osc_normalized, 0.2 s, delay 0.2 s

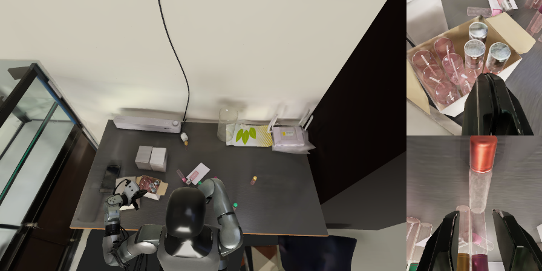R 197 60 41, 42 4 -91, -10 100 -1, 29. L 223 247 95, 56 -61 -55, -73 -68 2, 0. Camera -114 -42 1103, 56 3 -83, 7 -100 1

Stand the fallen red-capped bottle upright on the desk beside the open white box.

[0.003, 0.002, -0.015, 0.000, 0.000, 0.000, 0.31, -0.009, 0.015, 0.028, 0.000, 0.000, 0.000, 1.00]
